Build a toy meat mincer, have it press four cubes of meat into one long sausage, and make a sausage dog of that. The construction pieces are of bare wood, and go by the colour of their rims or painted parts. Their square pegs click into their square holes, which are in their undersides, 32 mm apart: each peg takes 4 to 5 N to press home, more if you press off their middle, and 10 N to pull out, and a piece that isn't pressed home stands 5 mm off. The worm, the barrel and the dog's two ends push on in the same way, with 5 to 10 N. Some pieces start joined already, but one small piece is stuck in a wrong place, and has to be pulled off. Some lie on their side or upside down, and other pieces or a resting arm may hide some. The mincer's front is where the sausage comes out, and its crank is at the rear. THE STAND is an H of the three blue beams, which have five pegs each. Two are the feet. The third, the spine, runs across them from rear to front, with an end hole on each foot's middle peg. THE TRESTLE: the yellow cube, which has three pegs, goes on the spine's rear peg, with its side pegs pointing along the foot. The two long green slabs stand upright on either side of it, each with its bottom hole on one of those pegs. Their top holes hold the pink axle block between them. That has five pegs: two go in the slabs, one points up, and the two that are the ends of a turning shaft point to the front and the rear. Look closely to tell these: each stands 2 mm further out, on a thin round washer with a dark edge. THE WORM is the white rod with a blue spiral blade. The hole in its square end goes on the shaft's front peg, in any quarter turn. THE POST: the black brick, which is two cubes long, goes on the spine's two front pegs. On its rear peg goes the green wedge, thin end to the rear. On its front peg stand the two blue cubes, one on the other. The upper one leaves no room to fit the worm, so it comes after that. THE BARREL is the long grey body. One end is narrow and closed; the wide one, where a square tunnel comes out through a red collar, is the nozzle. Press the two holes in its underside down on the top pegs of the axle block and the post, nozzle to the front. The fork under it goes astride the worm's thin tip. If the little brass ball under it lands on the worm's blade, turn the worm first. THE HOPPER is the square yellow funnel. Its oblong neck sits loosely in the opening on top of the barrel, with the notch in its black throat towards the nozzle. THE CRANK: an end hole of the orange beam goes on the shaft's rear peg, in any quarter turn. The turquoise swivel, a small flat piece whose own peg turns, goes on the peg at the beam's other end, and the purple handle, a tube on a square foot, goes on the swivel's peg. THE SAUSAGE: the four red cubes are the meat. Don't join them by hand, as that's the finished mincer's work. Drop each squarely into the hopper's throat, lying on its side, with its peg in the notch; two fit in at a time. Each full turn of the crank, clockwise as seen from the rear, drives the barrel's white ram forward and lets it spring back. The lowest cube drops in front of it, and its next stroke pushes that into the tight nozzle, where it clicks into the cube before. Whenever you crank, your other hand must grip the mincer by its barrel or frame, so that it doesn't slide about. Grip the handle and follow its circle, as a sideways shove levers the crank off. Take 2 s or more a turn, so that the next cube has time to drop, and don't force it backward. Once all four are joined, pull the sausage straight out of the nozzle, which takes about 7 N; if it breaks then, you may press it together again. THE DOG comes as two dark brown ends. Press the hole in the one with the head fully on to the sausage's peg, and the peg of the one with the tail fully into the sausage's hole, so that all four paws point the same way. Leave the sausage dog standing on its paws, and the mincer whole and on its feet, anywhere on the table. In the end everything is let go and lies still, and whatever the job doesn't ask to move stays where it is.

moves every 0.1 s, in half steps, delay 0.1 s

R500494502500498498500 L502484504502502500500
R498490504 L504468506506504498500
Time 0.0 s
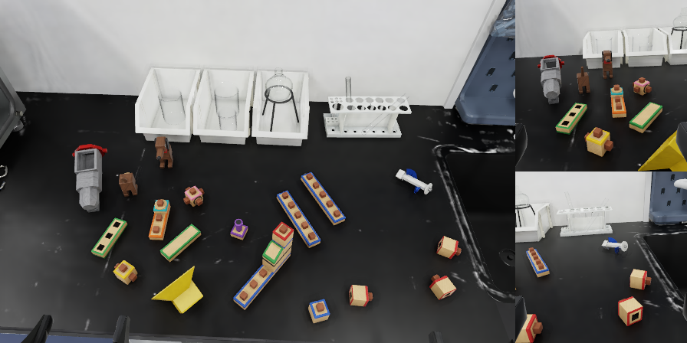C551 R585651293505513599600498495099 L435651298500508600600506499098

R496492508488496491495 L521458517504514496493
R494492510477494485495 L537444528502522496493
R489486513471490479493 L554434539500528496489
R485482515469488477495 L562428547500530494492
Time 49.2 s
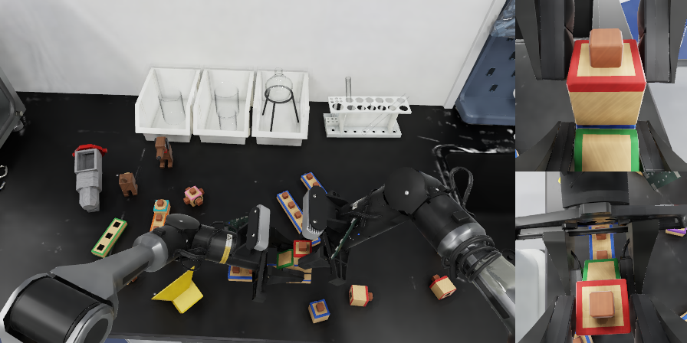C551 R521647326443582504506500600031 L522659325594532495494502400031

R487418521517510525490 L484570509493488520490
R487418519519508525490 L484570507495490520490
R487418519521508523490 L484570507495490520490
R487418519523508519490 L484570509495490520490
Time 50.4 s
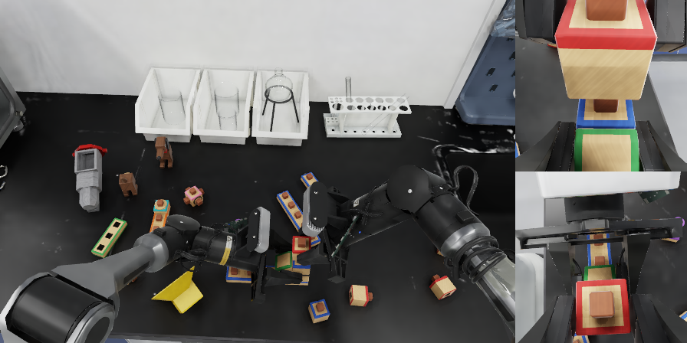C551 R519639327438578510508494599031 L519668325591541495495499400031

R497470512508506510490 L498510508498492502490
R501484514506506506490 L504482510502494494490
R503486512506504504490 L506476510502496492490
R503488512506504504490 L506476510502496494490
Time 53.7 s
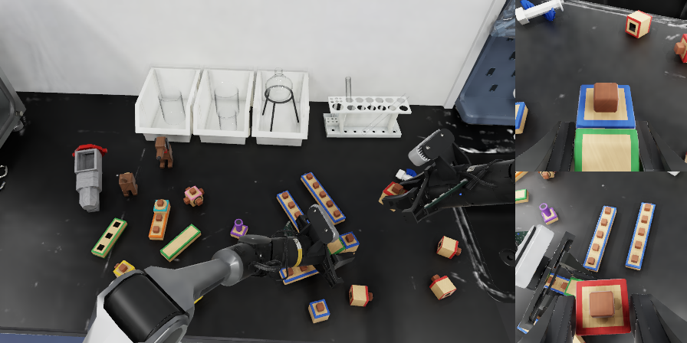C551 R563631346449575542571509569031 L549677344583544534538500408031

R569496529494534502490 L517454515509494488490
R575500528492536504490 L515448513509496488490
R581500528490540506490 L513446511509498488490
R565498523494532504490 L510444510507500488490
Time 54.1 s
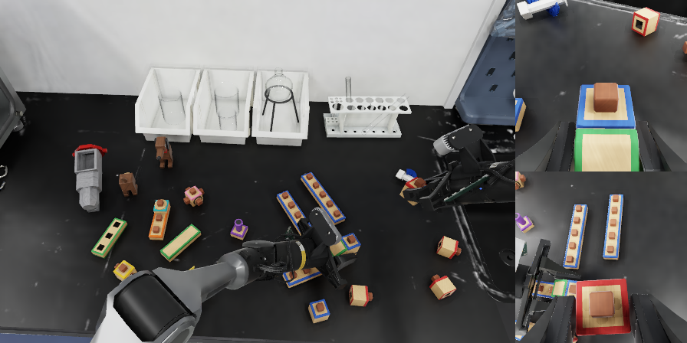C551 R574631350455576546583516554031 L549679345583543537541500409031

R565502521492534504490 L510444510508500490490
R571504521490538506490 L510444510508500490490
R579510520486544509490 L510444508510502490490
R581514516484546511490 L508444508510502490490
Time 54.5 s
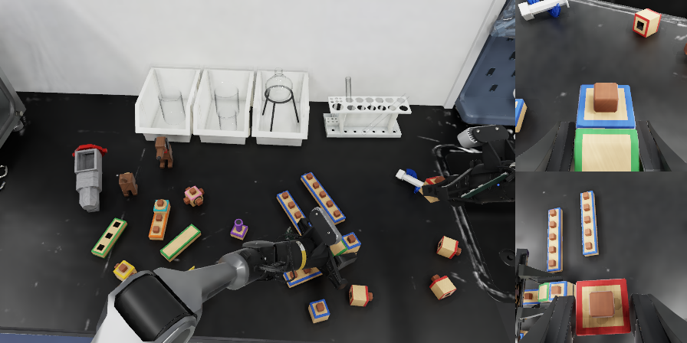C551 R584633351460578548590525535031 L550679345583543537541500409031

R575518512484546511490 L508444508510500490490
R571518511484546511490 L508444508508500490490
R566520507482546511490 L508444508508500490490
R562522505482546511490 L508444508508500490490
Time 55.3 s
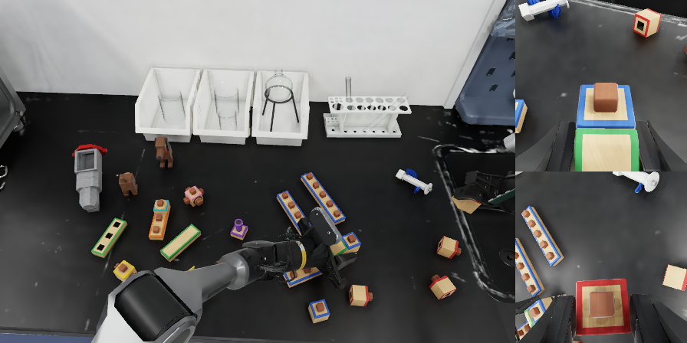C551 R601642350468583545588543483031 L550679345583543537541501409031

R550534492478544511490 L510444506508502490490
R548534490478544511490 L510444506508502490490
R543536486478544509490 L510444506508500490490
R539538480476544509490 L510444506508502490490
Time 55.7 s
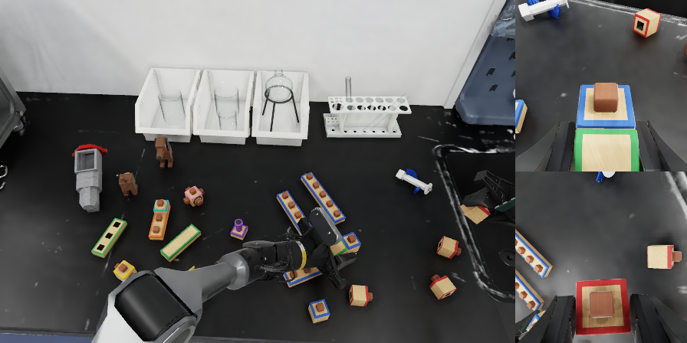C551 R606648348470586541577547457031 L550679345583543537540501409031

R529542477476542509490 L510444506508502490490
R525544475474542509490 L508444508508500490490
R513548469472540509490 L510444506508500490490
R504550466470538507490 L510444506508500490490
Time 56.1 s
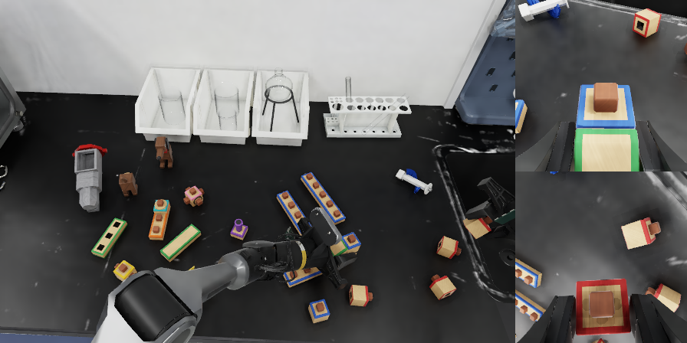C551 R607655343470589534561545434031 L550679345583543537540501409031

R488554459468532508490 L508444508508500490490
R474554455468528506490 L508444508508500490490
R480538465478520501490 L508444508508500490490
R474534465480514497490 L508444508508500490490
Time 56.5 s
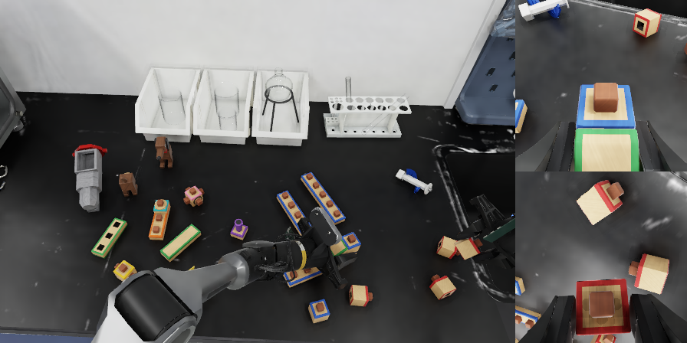C551 R602664336467592521545535418031 L550679345583543537541501409031

R468534461478512497490 L508444508508500490490
R462540456474510497490 L508444508508500490490
R458542452472508497490 L508448508508500490490
R456542450474504495490 L506452506506502492490
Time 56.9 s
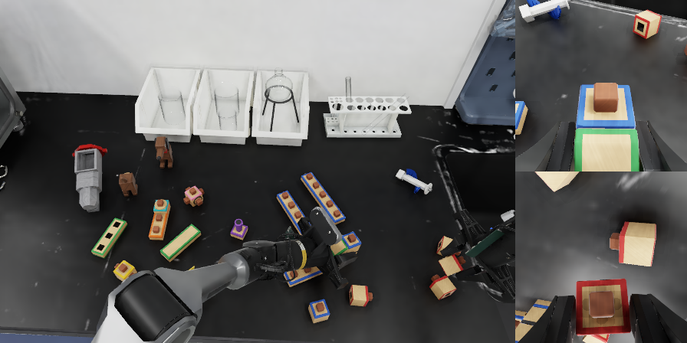C551 R594670329466593511538525411031 L550678346583542537541501409031

R453542446472502493490 L506460502506502494490
R468532457478500493490 L506466500504502494490
R472532457480498493490 L504470500504502494490
R474532457480496491490 L504470500504502494490
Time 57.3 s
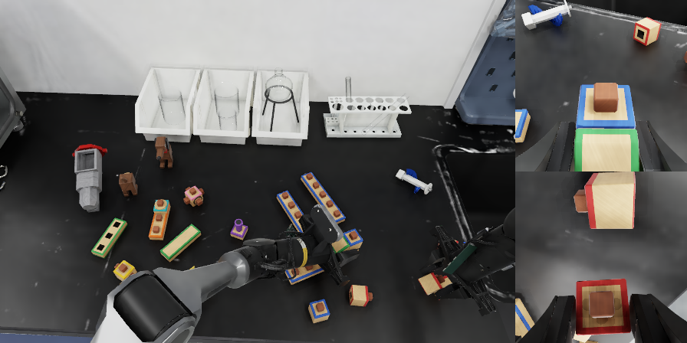C551 R585675323465594501536514408031 L550677346583541538541501409031

R476532457480494491490 L506470500504502494490
R482530463482494491490 L504470498504502494490
R490524468484494493490 L504470500504502494490
R497526472486494493490 L504470500504502494490
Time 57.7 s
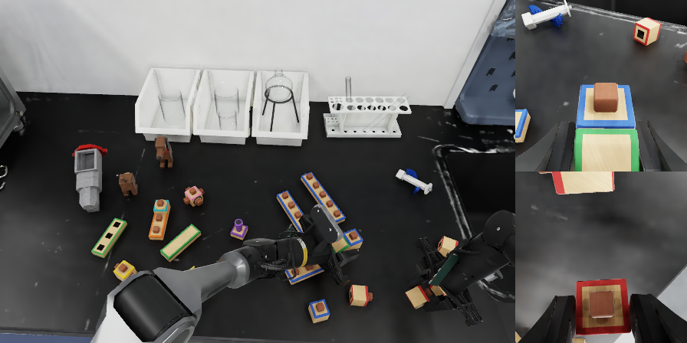C551 R579678318465593493537507407031 L550677346583541538541501409031

R501526474488494493490 L506470500504502494490
R505528476488494493490 L506470498504502494490
R505528478488494493490 L504470498504502494490
R505528478488494493490 L504470500504502494490
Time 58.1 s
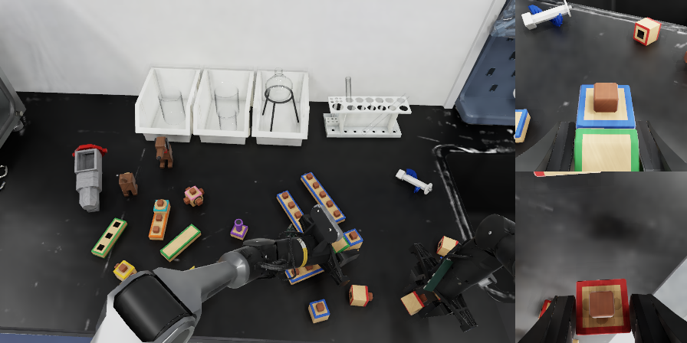C551 R578680316465593490537504407031 L550677346583541538541501409031

R507524480488494493490 L504470500504502494490
R509524482490494492490 L504470498504502494490
R511524483490494492490 L504470498504502494490
R513522485490494492490 L504470500504502494490
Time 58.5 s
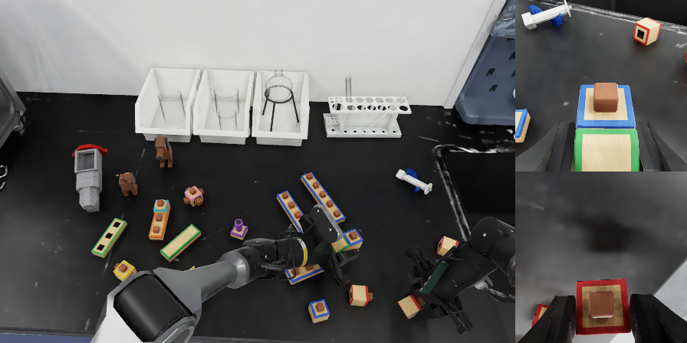C551 R577682316465593488538502407031 L550677346583541538541501409031

R513518485492494492490 L504470500504502494490
R513514485492494492490 L504470500504502494490
R513512485492494492490 L506470498504502494490
R513512483492494492490 L504470498504502494490
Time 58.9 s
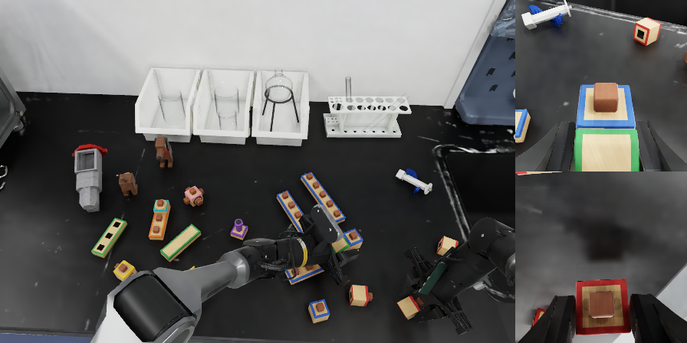C551 R577683316465593488537502407031 L550677346583541538541501409031

R513512483492494492490 L504470500504502494490
R513512483492494492490 L504470500504502494490
R513512483492494492490 L504470500504502494490
R513512483492494492490 L504470500504502494490
R509510486494494494490 L504470498504502494490
R506506490494496498490 L504474500
R502504494 L502482500
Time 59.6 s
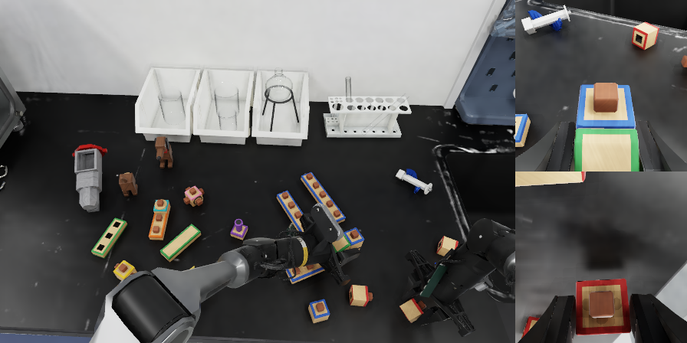C551 R579684314468594485539499408031 L551674346584539537540501408031

R502502494 L502488502
R502500496 L502490502
R502498496 L502488502
R502498496 L500490500
R502500496 L500490500
R502500496 L500490500
L500492500
L500490500
L500492500
L500492500
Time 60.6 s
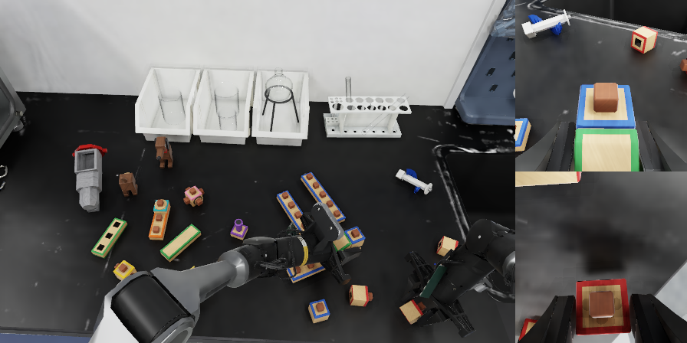C551 R578685314468593484539498408031 L551674346584539537540501408031

L500490500
L500492500
L500492500
L500492500
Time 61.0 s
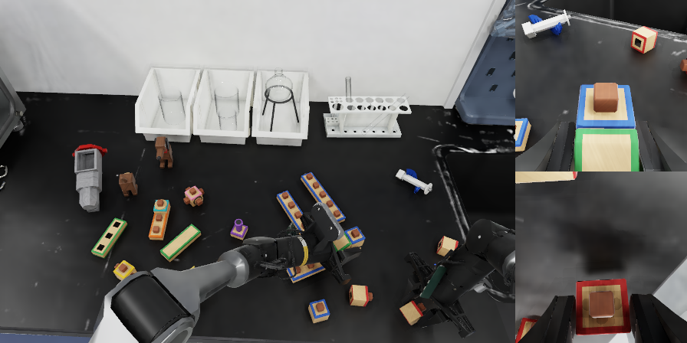C551 R578685314468593484540498408031 L551674346584539537540501408031

R500500504502500500490 L502502498500500500490
R498502506504502498490 L500510496498502500490
R498502506 L500512496
R498506508 L500518496
R498510508506504498490 L500524496
R498512508506504498490 L500532496
R498510506 L498532496
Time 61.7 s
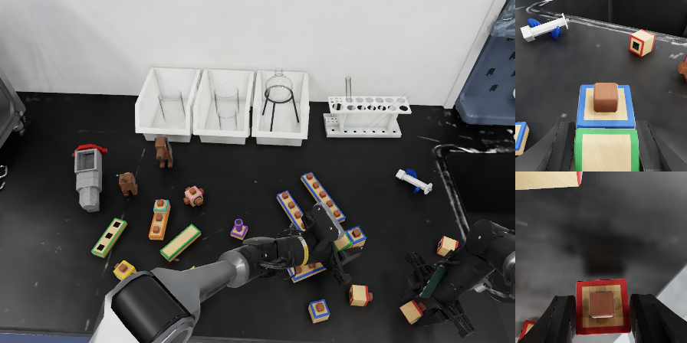C551 R579685314469594485539499408031 L552674346585537537539502408031

R498512506 L498530494
R498516506504502498490 L498528494
R496516504 L500524494
R496512504504502498490 L500524494
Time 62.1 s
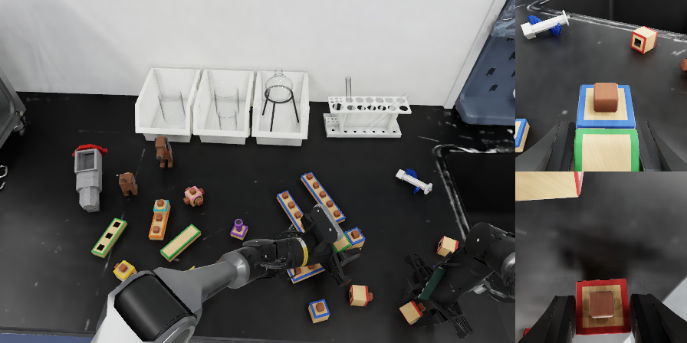C551 R579687314469594486539499408031 L551675346585537537540502408031

R496510504 L498522494
R496510504 L498522494
R496510504 L500520494
R496510504 L500520494
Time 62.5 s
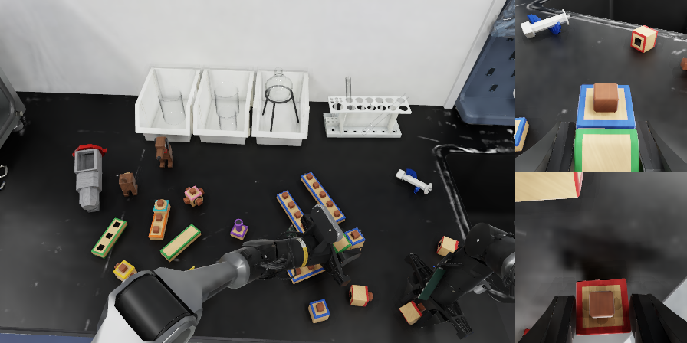C551 R579687314469594486539499408031 L551675346585537537540502408031

R498510502 L498520494
R498510502 L498522494
R498510502 L500520494
R498510502 L500520494
R498510502 L500520494
R498510502 L498520494
R498510502 L498520494
R496510502 L498518494
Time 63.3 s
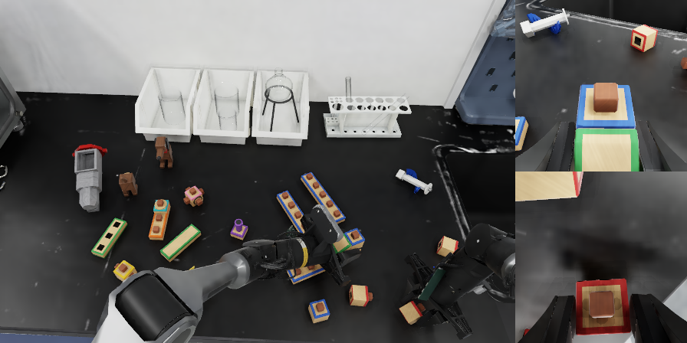C551 R579687314469594487539500408031 L551676346585538537540501408031

R496510502 L500516494
R498510502 L500514496
R498510502 L500514496
R498510502 L500514496
R498510502 L500512496
R498510502 L500512496
R498510502 L500512496
R498510502 L500512496
R496510502 L500512496
R496510502 L498512496
R498510502 L498510496
R498510502 L498508498
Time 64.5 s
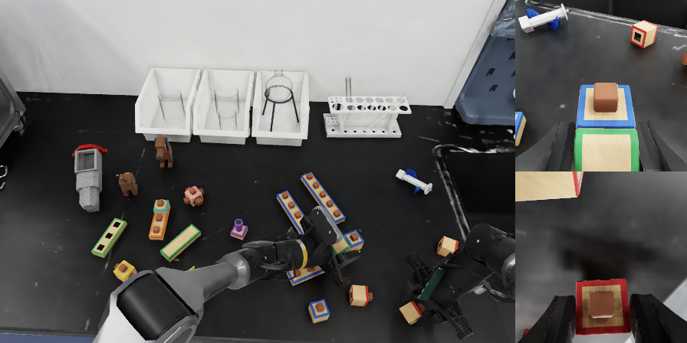C551 R579687314469594487539500408031 L551677346585539537540501408031

R498510502 L500504498
R498510502 L500504498
R498510502 L500504498
R498510502
R496510502 L500504500
R496510502
R498510502
R498510502
R498510502
R496512502
R496516504504504500490
R496516504
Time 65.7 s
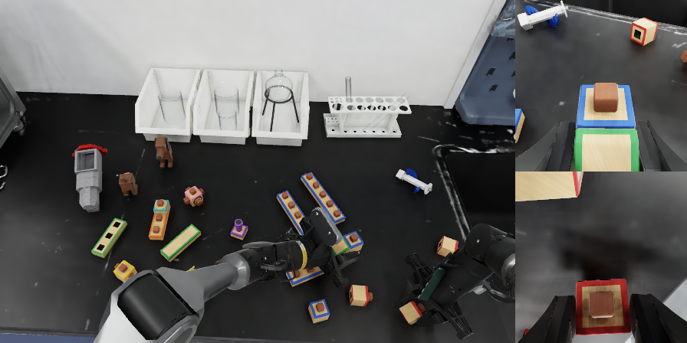C551 R579687314469594487539500408031 L551678346585539537540501408031

R496516504
R496516504
R496516504
R496516504
R496516504
R496516504
R496516504
R496516504
R496516502
R496516504
R496516504
R496516502
R496516504
R494516504
R494520504
R492524506
R492522506
R494522504
R494522506
R494522504
R492522506
R494522506
R494522506
R494522504
R494522504
R494522506
R494522506
R494522504
R494522506
R494522506
R494522504
R494522506500504498526
R494522506500504498526
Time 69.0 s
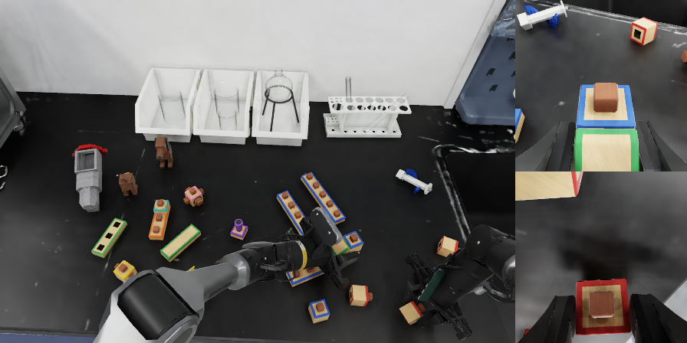C551 R579687315470595488538501408035 L551678346585539537540501408031

R492520504500504500520
R494506502
R496500504
R496498504
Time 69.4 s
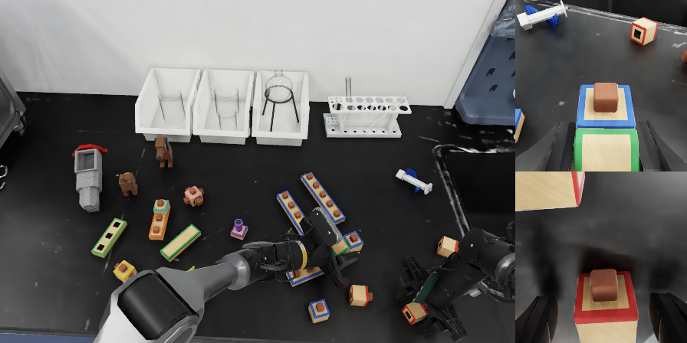C551 R578690315470595488538500407055 L551678346585539537540501408031

R496498504
R496498504 L500500500500500502526
R496498504 L500500500500500502526
R496498504 L498500500500500502520
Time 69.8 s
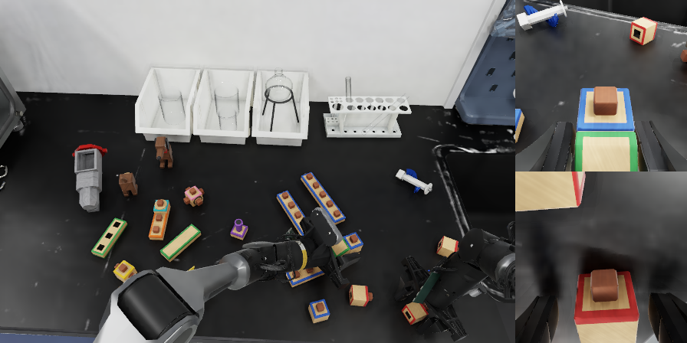C551 R578690315470595488538500407055 L551678345585539536539501408052

R496498502
hold
hold
hold
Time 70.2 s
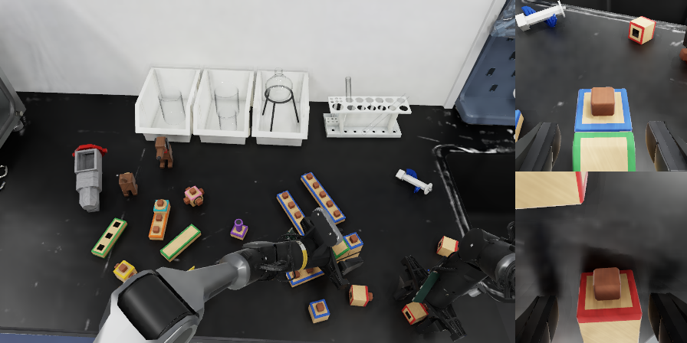C551 R578690315470595489537501407055 L551678345585539536538502408055

R500496502
R502494502 L496500500
R506478504 L488496497
R510462504 L478492493
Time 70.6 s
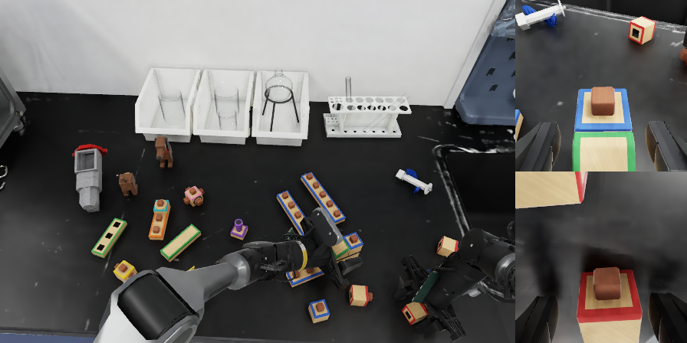C551 R578690315470595488537500407055 L551678345585539536539501408055

R516446505502500498500 L463486486
R522438507506500498500 L449482482
R520450505506500498500 L445480481
R516466501 L449482482
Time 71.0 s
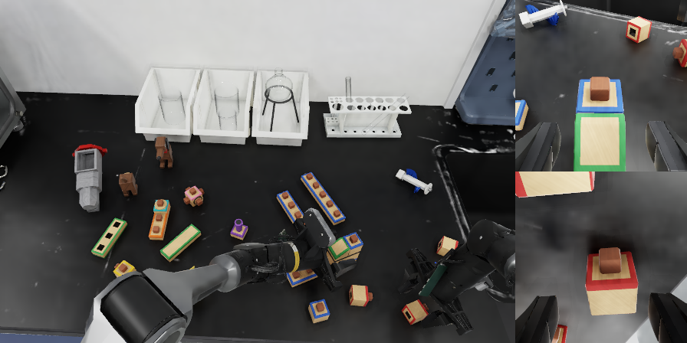C551 R579682316469595491536503407055 L545674342584540536539500408055

R512476499 L457486484
R510482502502500496500 L471494489
R510486502 L476500491
R510488502 L478502491
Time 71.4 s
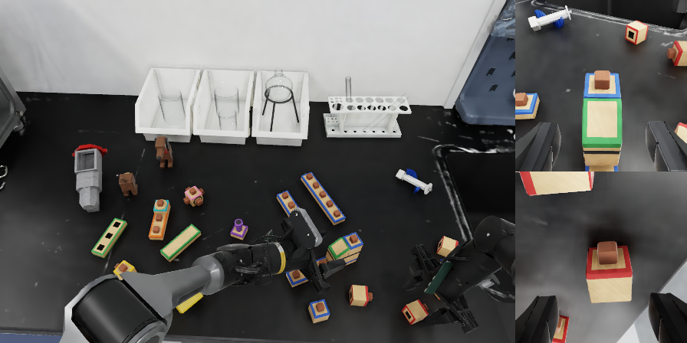C551 R580681316469595491536502407055 L540671340585539537540500408055

R508490502 L478504491
R508490502 L478504491
R508490502 L478504491
R506490502 L484508495
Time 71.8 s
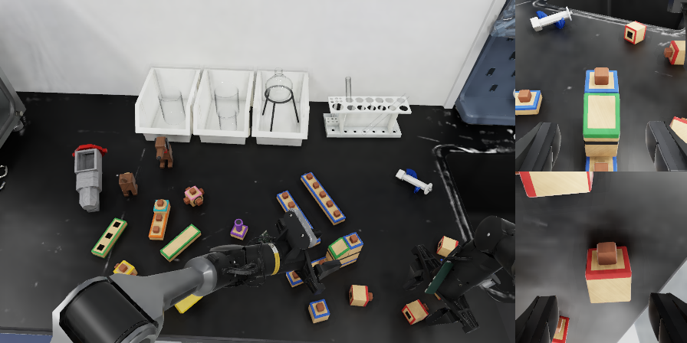C551 R580681316470595491536502407055 L537670339585539537539500408055

R508490502 L486508495
R506492502 L484508495
R506494502 L486510495
R506494502 L490512496
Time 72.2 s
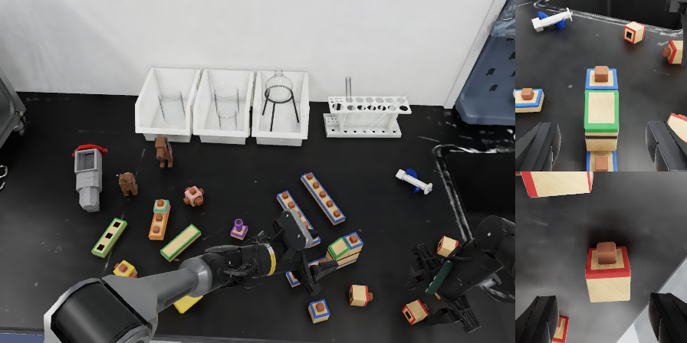C551 R580680316470595491536502407055 L535669338585538537539501408055

R504494502 L492514498
R506494502 L494514498
R506494502 L494514498
R506494502 L494514498
R506494502 L494514498
R504494502 L494514498
R504494502 L494514498
R502496502 L494514498
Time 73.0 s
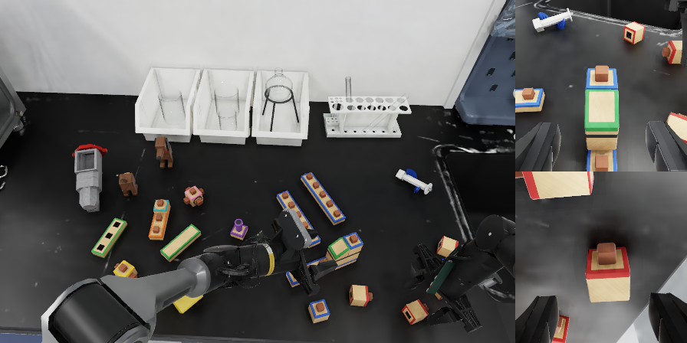C551 R581680316470595491536503407055 L535669338585539536539501408055

L496512498
L496510498
L498506500
L498506500
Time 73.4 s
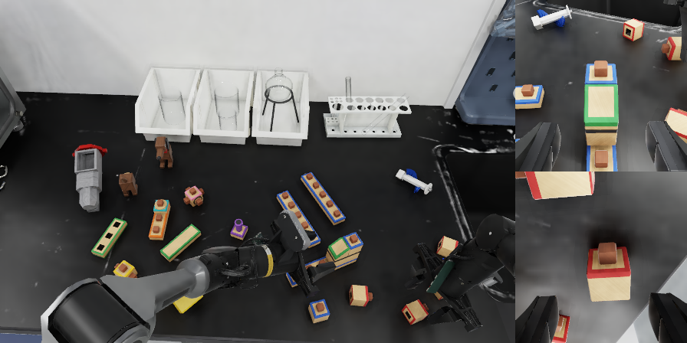C551 R581680317470595491536503407055 L535669338585539536539501408055

L498504502
L500504500
L500504500
L500504500
L500504500
L500504500
L500504500
L500504500
L500504500
L494502508498496500500
L487500517496492502500
L470494537496480504500
L453488558494470504500
L458484552496472502500
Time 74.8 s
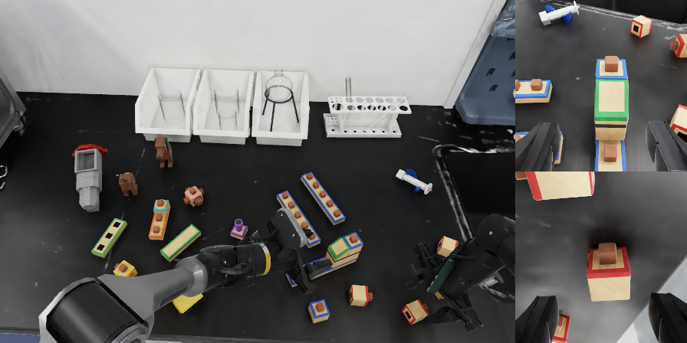C551 R581680317471595491536503407055 L531670342581541541545501411055

L453480556494468500500
L447476561494466500500
L445476563494466502500
L437476565492464502500
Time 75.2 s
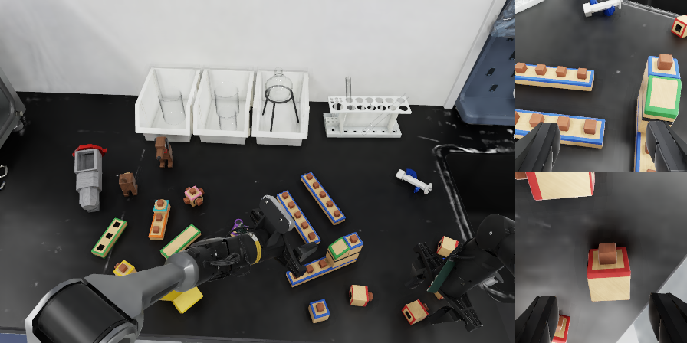C551 R581680317471595491536503407055 L523668350573544553559500419055

L433476563492462500500
L437478557492464500500
L432480553492462500500
L428480551490460500500
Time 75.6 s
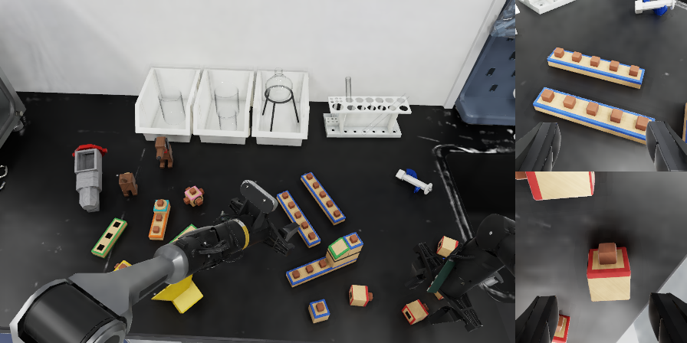C551 R581680317471595491536503407055 L513666359561548563573497432055

L434482545492464500500
L428486543490464500500
L422488542488464503500
L432488535490468502500
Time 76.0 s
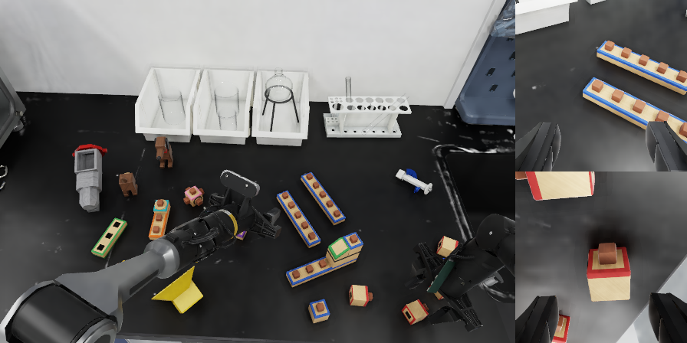C551 R581680317471595491536503407055 L501666365547552571585493449055

L427488531490466502500
L421490530488464503500
L431492525490470502500
L425494522488468501505
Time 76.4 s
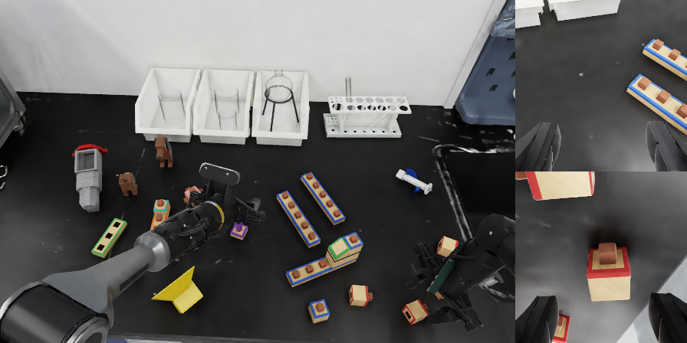C551 R581680317471595491536503407055 L490665370533557575593491465055

L419496520484466501505
L433494515488472503500
L428498509486470503500
L420500506484468501500
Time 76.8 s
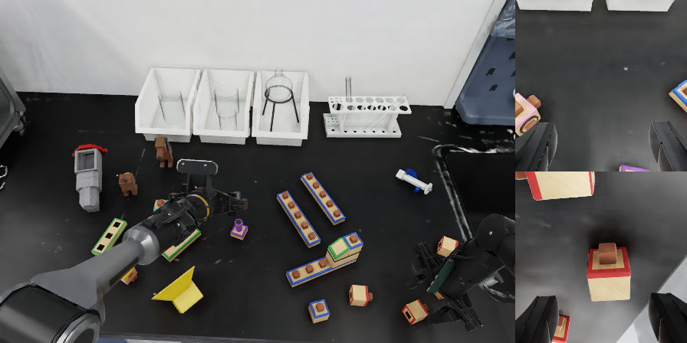C551 R581680317471595491536503407055 L479666372521563574598487484059

L438496505486474503500
L436498501486474503500
L440498497486476503500
L442500497486476503500
